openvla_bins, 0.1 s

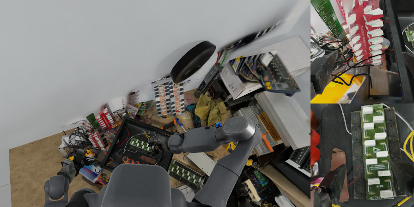R -35 283 1289, -50 27 82, 31 -83 46, 65. L -361 259 1174, 26 -38 89, 93 33 -13, 88. Camera 1351, 2 -48 -88

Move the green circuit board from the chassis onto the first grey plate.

127 126 129 129 127 130 191 128 128 128 128 128 128 255
